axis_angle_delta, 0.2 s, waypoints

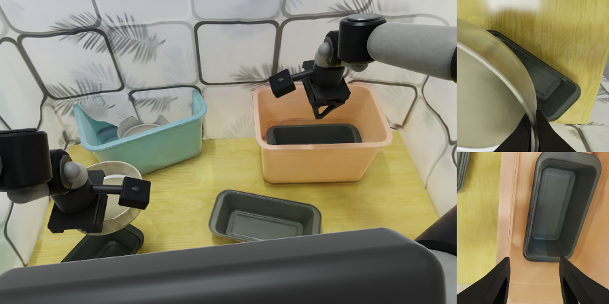R 494 -239 274, 14 0 -99, 99 6 14, 38. L 269 202 259, -1 0 -100, -100 3 1, 4. Camera -48 -10 790, 65 -4 -76, -10 -99 -3

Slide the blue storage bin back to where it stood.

right position: 1.1 3.6 -0.4; rotation: 0.35 0.58 -0.74 0.2; gripper: 4.0
left rotation: 0.91 0.22 -0.35 0.4; gripper: 0.0
